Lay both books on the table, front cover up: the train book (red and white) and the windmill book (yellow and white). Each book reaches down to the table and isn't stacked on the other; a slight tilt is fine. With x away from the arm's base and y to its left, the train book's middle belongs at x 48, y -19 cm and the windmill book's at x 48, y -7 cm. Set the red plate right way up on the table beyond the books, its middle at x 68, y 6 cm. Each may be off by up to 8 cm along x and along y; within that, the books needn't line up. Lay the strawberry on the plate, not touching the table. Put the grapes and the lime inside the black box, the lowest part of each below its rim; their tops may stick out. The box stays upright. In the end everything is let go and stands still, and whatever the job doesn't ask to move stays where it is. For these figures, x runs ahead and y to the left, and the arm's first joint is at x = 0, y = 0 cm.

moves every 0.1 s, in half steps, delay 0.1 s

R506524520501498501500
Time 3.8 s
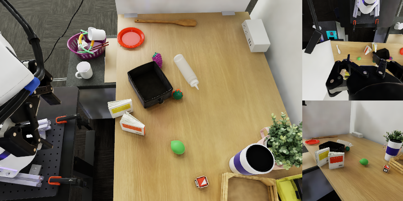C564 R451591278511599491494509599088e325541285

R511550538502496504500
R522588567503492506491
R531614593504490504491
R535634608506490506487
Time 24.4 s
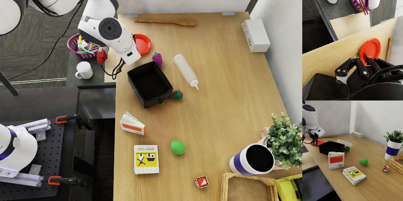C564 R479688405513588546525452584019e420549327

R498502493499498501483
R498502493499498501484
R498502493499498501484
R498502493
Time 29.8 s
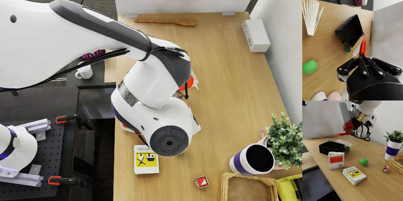C564 R520645328513569571514428568006e413533287

R624604392496484502494
R632624407496484502494
R620634429496486502494
R605636445496486499494
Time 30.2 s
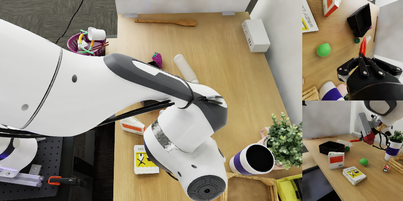C564 R535656311511569571512428568006e428544281

R573624464496488499494
R549608477494490500494
R529588486494490500494
R520572491494492500494
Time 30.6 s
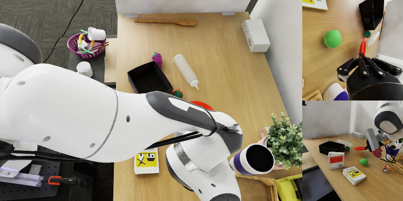C564 R544673306509569572510427568006e441559277

R514564491493492499494
R510560493493492499494
R510558493494494497494
R510558493494494497494
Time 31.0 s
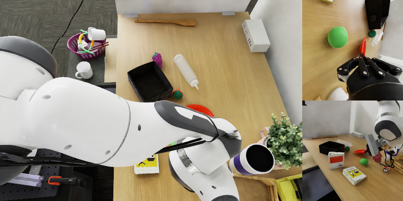C564 R545679306508568572510427568007e444564276

R507554493493494499494
R507556493493496499494
R504552493493496499494
R503548494493496499494
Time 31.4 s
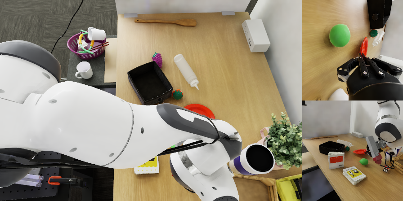C564 R546681306508568573509427568007e445566276

R503542494493496499519
R503538494493496499519
R503538494493496499519
R506534494493496499509
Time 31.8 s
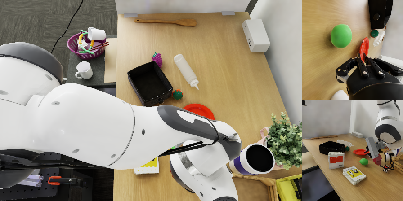C564 R545683306507568573510427568021e446567276

R508526494491496497500
R508522494493496496500
R508520494491496497500
R506516497494498497500
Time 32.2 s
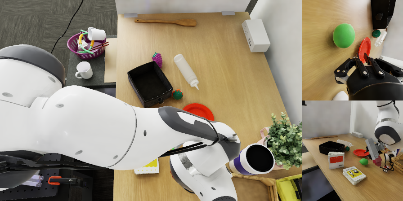C564 R546685306507569572509428569027e446568276

R503510500
R501504501
hold
hold
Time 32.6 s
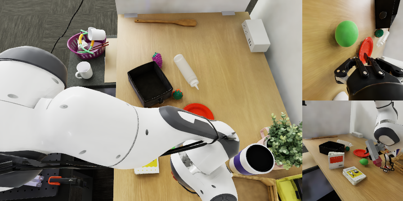C564 R546687305507570571507429570027e447569276

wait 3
R495486487
R494474475
R476448467493502504500
R458422460487504507500
R417394474474510516510
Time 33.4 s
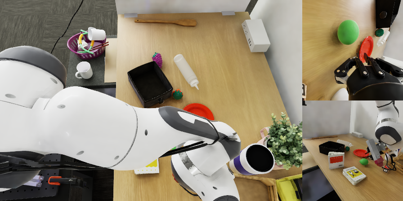C564 R547685303508572569507430572027e445566276

R379374491461516521510
R338374512450524524516
R307380527441528524508
R279400533438532521514
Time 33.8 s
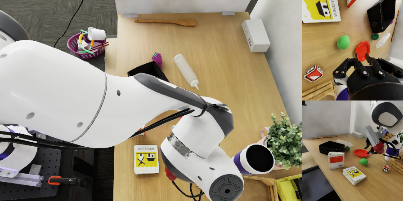C564 R537670300505584553516447583041e434550282

R262420531437534520507
R260440526440536514513
R264454522442536511507
R299474514453532506510
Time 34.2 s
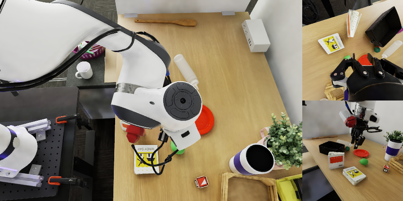C564 R509659307500598521532480593056e409532291

R333486507465528502500
R387500497479520499500
R428510492489516500500
R457510490494512500500
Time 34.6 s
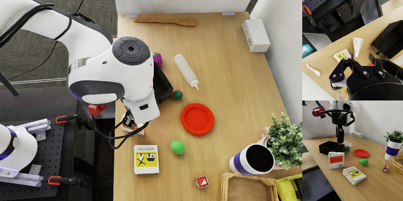C564 R488657310500600502541498591063e392525291

R473506491497508500500
R481502493500506500500
R483498495500506500500
R483498495500506500500
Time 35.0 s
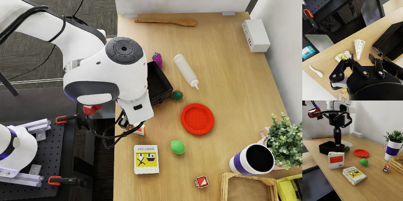C564 R486659309500600500543500590063e390525291

R483498495500506500500
R486498495
R490496496
R494496497
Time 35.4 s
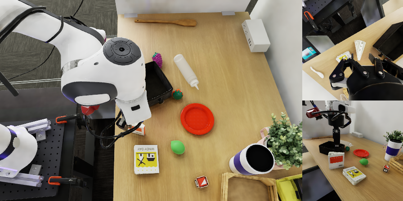C564 R484659309500600500544500590063e389525290

R497498497
hold
hold
hold
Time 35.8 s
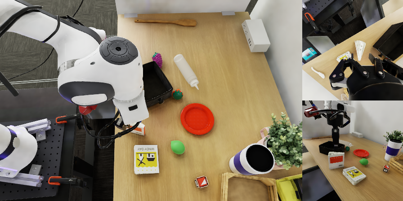C564 R483658308500600500545500589063e388525290

R504502498
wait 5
R501514501
R502528504
R500544506
R499558507
R499562507
R499562507
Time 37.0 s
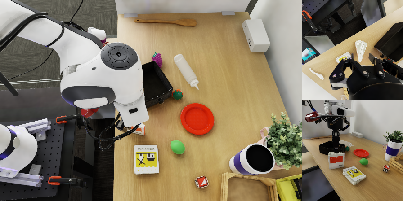C564 R483663308501600500545500589063e392525291

R499554507
R499548507
R499536507
R499526507
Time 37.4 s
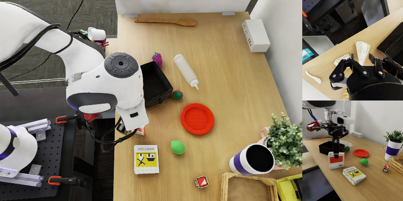C564 R483671308500600500545500589063e397527293

R499518507501502501460
R499516507501502501460
R499512507501502501460
R499508507501502501460
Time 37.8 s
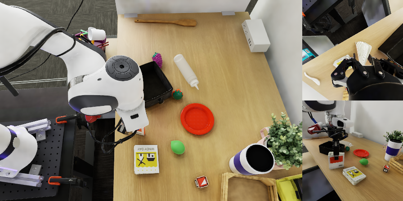C564 R483673308500600499545500589046e399528293

R499506507501502501460
R499506507501502501467
R499480507501502501467
R500452506501502501467
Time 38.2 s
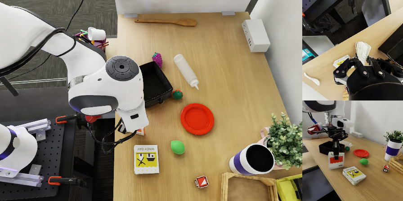C564 R483673308500600499545500589034e399528293

R500422506
R497394503
R494396503
R490408502
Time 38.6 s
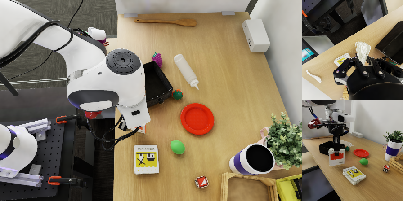C564 R485666309501600500545500589034e395526292

R487438499
R486462498
R486478498
R489484497
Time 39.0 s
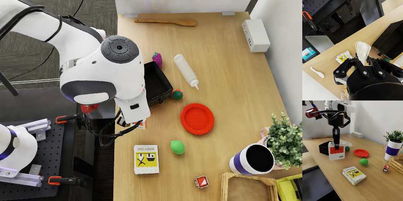C564 R485658310501600500546499589034e389525291

R489486497
R489486497
R491486497
R496486499
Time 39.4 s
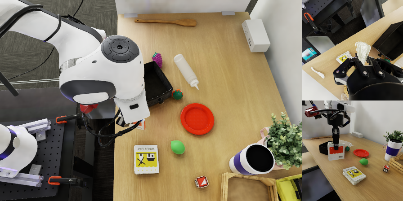C564 R484658309500600500546500589034e388525290

R499490499
R500496500
hold
hold
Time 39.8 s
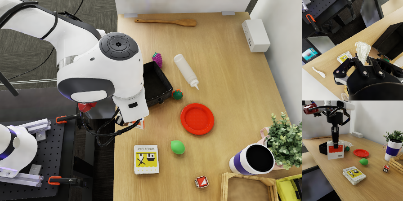C564 R483656309500600500546500589034e387524290

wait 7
R504504482503488506490
R506506462505474513490
R511506433510454521490
R519506413515442528490
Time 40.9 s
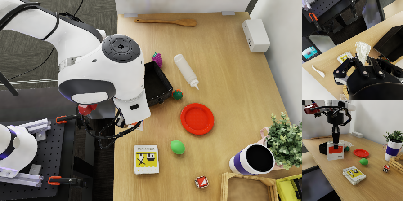C564 R482657307496600500539502592034e388525290

R526506403523432530490
R530508404529428533490
R531510406535426533490
R533512407538426533490
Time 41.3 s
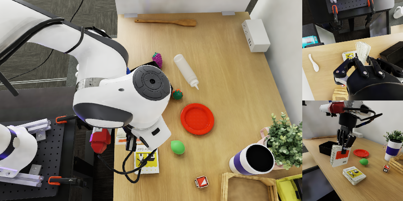C564 R483657291479598503507498600034e396527288

R537514408542426531490
R539516410546426530490
R544520412550428528490
R548524411553432528490
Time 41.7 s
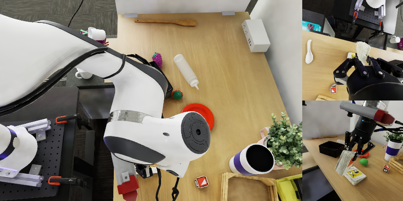C564 R484657275460591508472480594034e411532286

R554528414557434527490
R560532413562436525490
R563538419563440524490
R566542422563442521490
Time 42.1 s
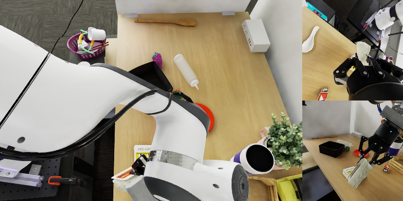C564 R488659260443581513449453572034e427544281

R561556436556452517490
R554566446546462513490
R540572466531474508490
R532572481521482504490
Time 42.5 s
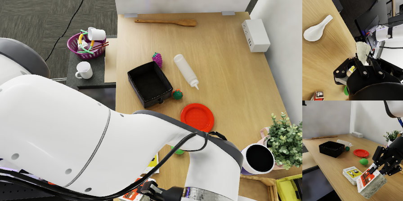C564 R493667250432571519442433546034e441560273

R525556494514488500490
R520540499510490498490
R517522500508492497490
R514512500507494496490
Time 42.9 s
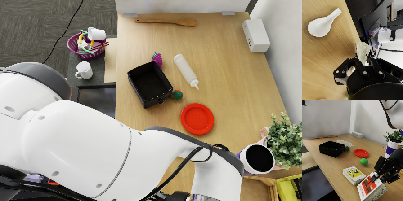C564 R495676248430569519442429541033e446569271

R513506498507494496490
R510504498507494496490
R510506498507496496540
R510508498507496496540
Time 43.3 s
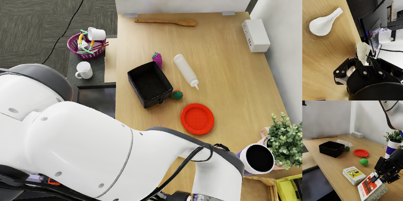C564 R495676248430569519442429540033e447570271

R510512498507496496540
R511514500506496497540
R511522500506496497537
R511526500506496497528
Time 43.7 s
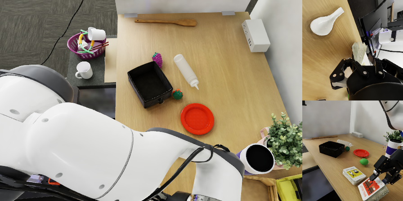C564 R496677248430569519441429539065e447571270

R513530498506498497519
R516530498506498497509
R525526494504498496500
R534522493504498496500
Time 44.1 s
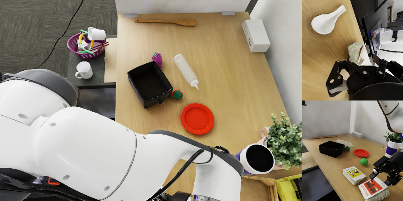C564 R496680248429568519442429539088e448574270

R544516492504498496500
R548510490
R544508492
R537508493
